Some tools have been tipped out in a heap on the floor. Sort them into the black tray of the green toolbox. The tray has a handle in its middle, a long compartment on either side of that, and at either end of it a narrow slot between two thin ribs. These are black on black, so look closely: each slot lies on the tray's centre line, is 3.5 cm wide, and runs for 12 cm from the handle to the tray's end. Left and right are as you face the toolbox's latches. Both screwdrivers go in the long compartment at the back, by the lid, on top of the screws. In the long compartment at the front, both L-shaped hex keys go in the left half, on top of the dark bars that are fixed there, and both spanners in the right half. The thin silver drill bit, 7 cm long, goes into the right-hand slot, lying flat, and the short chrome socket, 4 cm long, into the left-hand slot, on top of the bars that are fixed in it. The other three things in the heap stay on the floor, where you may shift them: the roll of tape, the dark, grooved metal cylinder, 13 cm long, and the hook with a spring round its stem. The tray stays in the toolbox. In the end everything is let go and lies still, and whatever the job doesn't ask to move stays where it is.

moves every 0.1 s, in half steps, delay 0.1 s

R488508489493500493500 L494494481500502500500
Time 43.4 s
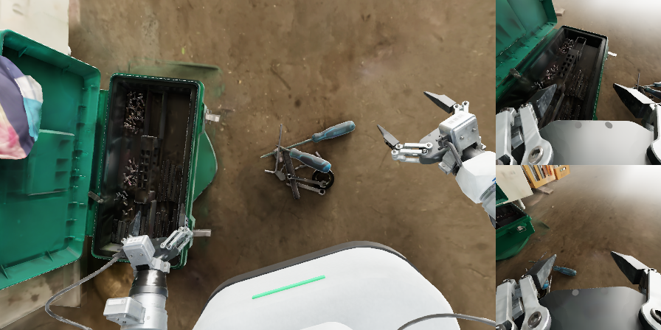C599 R546651274451557566581500559102e618563153 L426656222484561578598500520102e453576081

R477514480485498487500 L488486463500504500500
R453516469480494481500 L478480439497506500500
R442522463474494475500 L475474428496508501500e463416456
R431522457472492474500 L471472421496508501500e464406457
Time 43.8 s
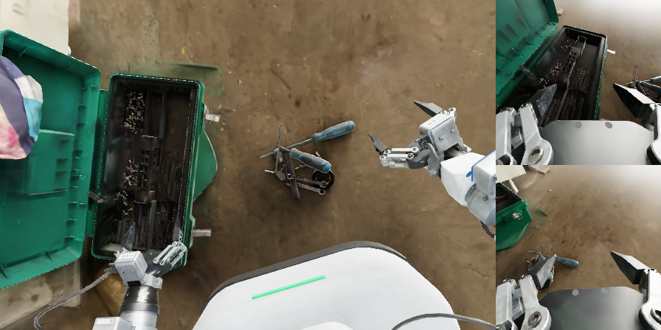C599 R542656269460571557580498560102e619565159 L423653214487561578599499517102e450566076

R428520460472492474500 L476472422497508500500
R430520458469492474500e551492718 L473472419497508503500
R430522455467488473500e546462795 L473472419497508503500
R445534448465486464500e497466810 L473474419497508500500
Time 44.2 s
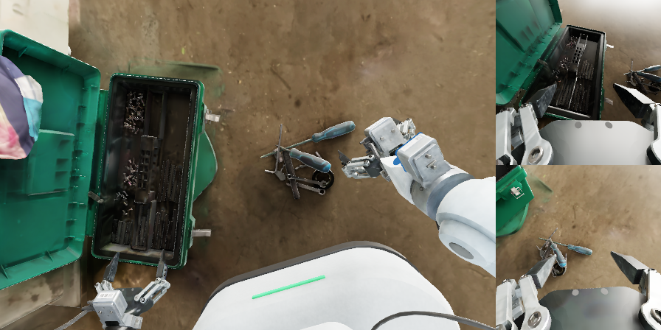C599 R528661260470587539578499562102e621571182 L418647199491562578599500511102e445548069

R452540444461486460500e442484782 L471474421497508500500
R459542448461486457500e402484764 L470476419496508501500
R463542453460486455500e373490739 L472478418496508501500
R470534467467486460500e374488692 L475482431496506501500
